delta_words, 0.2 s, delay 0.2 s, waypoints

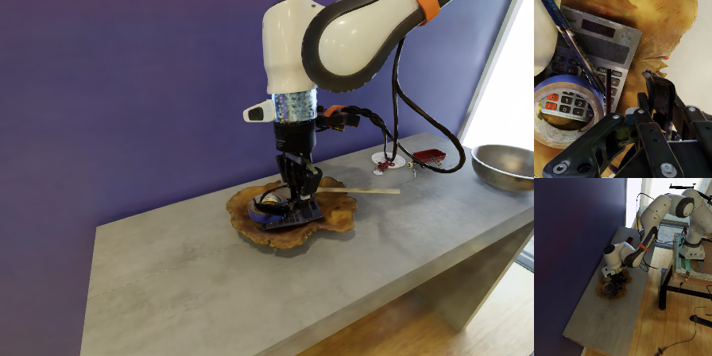R 55 332 421, 8 98 -17, 42 -18 -89, 25. Camera 442, -2 54 84, 100 4 0

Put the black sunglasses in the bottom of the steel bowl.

R right 4 up 14 away 2 tipaway 0 close 24
